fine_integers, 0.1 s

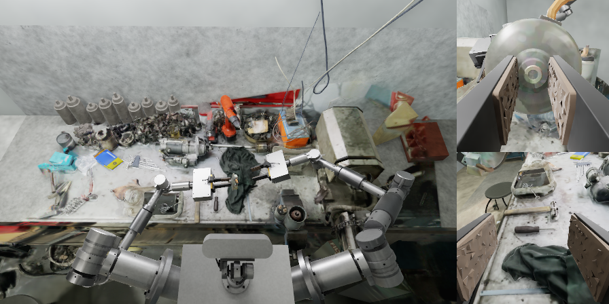R 484 -107 224, -13 91 -40, 99 8 -14, 51. L 416 22 269, 5 -99 12, -100 -5 0, 20. Camera -159 18 1373, 56 0 -83, 0 -100 0
48355,-10713,22430,-14822,-14558,-8075,5145,41602,2250,26861,11528,-10955,12977,1995

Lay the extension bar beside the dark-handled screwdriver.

50630,-14289,18730,-17723,-15121,-6488,5043,39967,-1071,28544,12004,-12766,11318,0
